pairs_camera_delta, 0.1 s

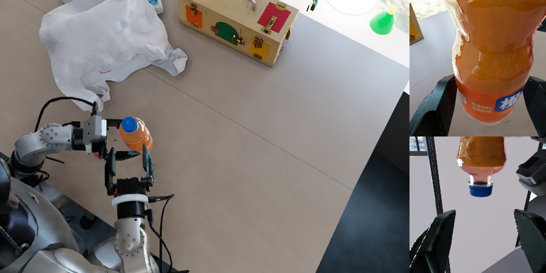R -145 28 733, -12 -91 39, -99 11 -3, 55. L -155 8 857, 97 2 23, 6 95 -30, 58. Camera 971, 0 -30 -95

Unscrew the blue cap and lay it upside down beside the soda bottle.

R: position x=+0 y=-4 z=+2 rotation rx=+0.0 ry=-0.2 rz=+0.2 grip=-1 | L: position x=+0 y=+0 z=+0 rotation rx=+0.0 ry=+0.1 rz=+0.0 grip=-41
